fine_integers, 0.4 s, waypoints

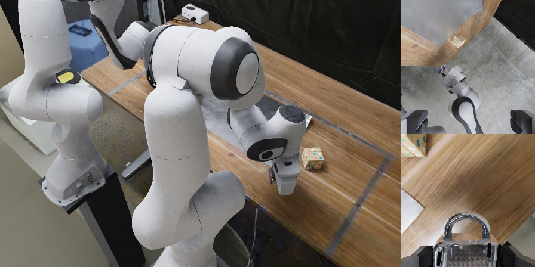R 366 -286 98, 1 -2 -100, -72 -70 1, 52. L 444 160 221, 0 -100 0, 71 0 70, 78. Camera -262 -508 1035, 49 42 -76, 65 -76 0
36616,-28577,9794,28761,-12145,247,5181,44424,15967,22058,14837,6220,-6136,7800

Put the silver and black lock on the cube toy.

52693,-29903,12693,28693,-12708,15,4586,44397,15953,22066,14834,6202,-6150,7775
